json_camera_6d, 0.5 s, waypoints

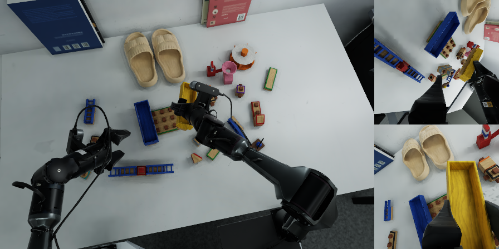R 3 -62 836, -23 -34 91, 91 27 32, 52. L -187 54 737, 47 -25 85, 35 -83 -44, 67. Camera 930, 0 -29 -96
{"right": {"position": [0.003, -0.062, 0.836], "rotation": [0.355, -0.903, -0.244, 0.907, 0.269, 0.325], "gripper": 0.052}, "left": {"position": [-0.187, 0.054, 0.737], "rotation": [-0.810, -0.503, 0.303, 0.350, -0.827, -0.439], "gripper": 0.067}}

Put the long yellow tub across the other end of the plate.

{"right": {"position": [-0.016, -0.051, 0.878], "rotation": [-0.039, -0.893, -0.449, 0.980, -0.122, 0.157], "gripper": 0.038}, "left": {"position": [-0.186, 0.054, 0.737], "rotation": [-0.805, -0.511, 0.301, 0.356, -0.823, -0.443], "gripper": 0.068}}
